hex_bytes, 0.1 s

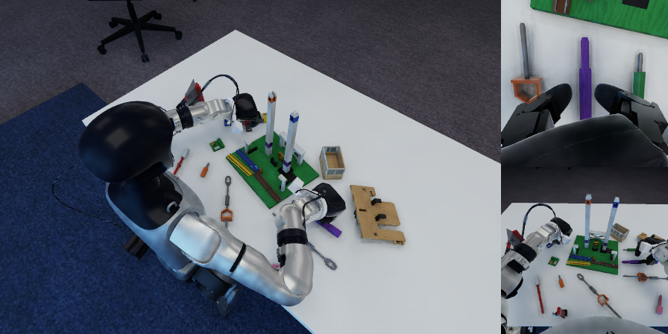R 167 756 402, -17 97 15, 67 0 74, 25, tips -13 67 129, -13 100 126, -49 43 59. L -19 760 721, -3 97 23, 99 0 13, 32, tips 8 61 127, 9 102 134, 46 40 57. Camera 794, 0 81 58, 100 0 0

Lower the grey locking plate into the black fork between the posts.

800800800800800800AE28008008008008008008008008007F780F80B8188048119B1800800800800800800800800800
